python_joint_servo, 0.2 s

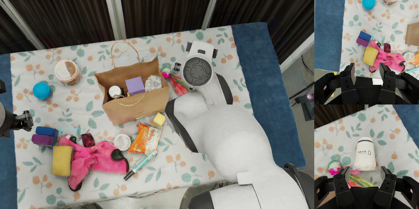R joints 33 16 -26 -135 -15 169 -4, 589 -196 133, 36 -12 -93, -33 -95 0, 58. L joints 7 -30 3 -145 2 115 -51, 377 318 323, 0 0 -100, 26 -97 0, 48. Camera 203 -45 1143, 26 -1 -96, -6 -100 0
right.servo_j([0.568, 0.284, -0.461, -2.357, -0.261, 2.954, -0.063])
right.gripper.move(0.058)
left.servo_j([0.118, -0.524, 0.055, -2.528, 0.026, 2.000, -0.894])
left.gripper.move(0.048)

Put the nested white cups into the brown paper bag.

right.servo_j([0.567, 0.288, -0.459, -2.354, -0.261, 2.954, -0.060])
right.gripper.move(0.061)
